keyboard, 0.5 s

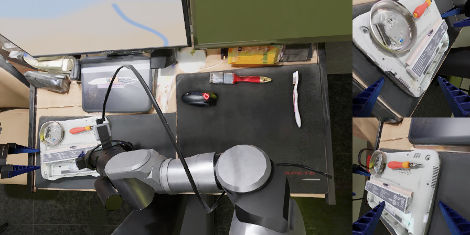R -350 657 -51, -66 70 25, 75 61 27, 102. L -580 654 -89, 72 69 -1, 61 -65 -45, 103. Camera 710, -14 99 7, 99 14 0

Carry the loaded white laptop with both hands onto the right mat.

R> a11 r7 s3 j1 L> d10 r3 w1 l1
